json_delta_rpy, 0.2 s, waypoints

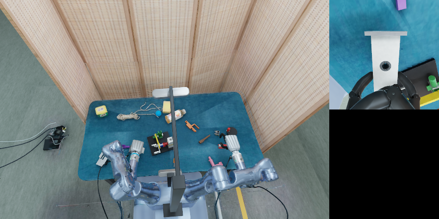R 320 -365 194, 36 72 -60, 86 0 52, 29, tips -31 99 112, -51 120 134, -52 87 95, -55 85 65, -70 83 53. L 331 207 72, 0 -23 -97, 97 -25 6, 40, tips 23 97 120, 45 126 140, 38 76 82, 48 74 63, 62 70 51. Camera -181 36 1406, 54 -2 -84, -6 -100 -1

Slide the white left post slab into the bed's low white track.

{"right": {"position": {"x": 0.0, "y": 0.0, "z": -0.1}, "grip": 0.37, "thumb": {"thumb_x": 0.4, "thumb_y": 0.3, "thumb_z": -0.7}, "index": {"index_x": 0.1, "index_y": -0.6, "index_z": -0.2}}, "left": {"position": {"x": 0.9, "y": -5.5, "z": 4.8}, "rotation": {"roll": -8.8, "pitch": 0.5, "yaw": 2.5}, "grip": 0.00, "thumb": {"thumb_x": 0.0, "thumb_y": 0.0, "thumb_z": 0.1}, "index": {"index_x": 0.0, "index_y": -0.6, "index_z": -0.1}, "little": {"little_x": -0.1, "little_y": 0.0, "little_z": -0.1}}}
